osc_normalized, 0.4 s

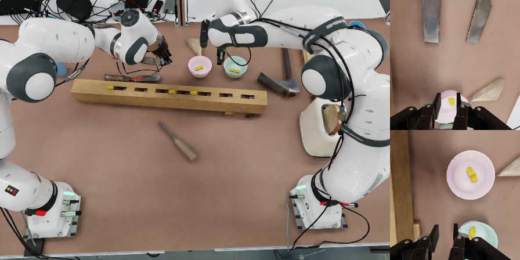R 585 -166 157, 1 1 -100, 99 -10 1, 27. L 613 66 147, 30 -28 -91, 95 8 29, 28. Camera -200 -24 1073, 43 -2 -90, -3 -100 1

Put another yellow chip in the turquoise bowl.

[-0.153, 0.167, 0.017, -0.005, -0.008, 0.001, 0.37, -0.137, 0.331, 0.015, 0.100, 0.084, -0.050, 0.37]
